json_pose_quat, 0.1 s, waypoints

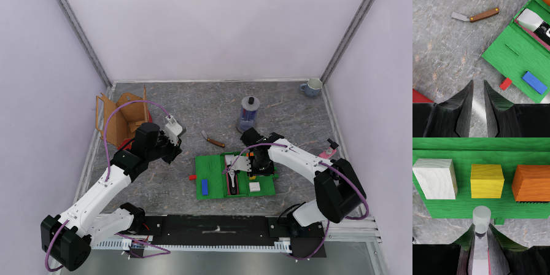R 198 -206 63, 0 0 -100, 100 5 0, 14. L 248 135 178, 57 -57 -59, -70 -71 0, 13. Camera -153 -5 970, 50 4 -87, 2 -100 -4
{"right": {"position": [0.198, -0.206, 0.063], "rotation": [0.001, -0.691, -0.723, 0.002], "gripper": 0.014}, "left": {"position": [0.248, 0.135, 0.178], "rotation": [0.171, 0.824, -0.340, 0.419], "gripper": 0.013}}

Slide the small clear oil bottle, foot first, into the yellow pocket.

{"right": {"position": [0.202, -0.200, 0.047], "rotation": [0.009, -0.688, -0.725, 0.001], "gripper": 0.000}, "left": {"position": [0.249, 0.135, 0.178], "rotation": [0.175, 0.825, -0.341, 0.416], "gripper": 0.012}}
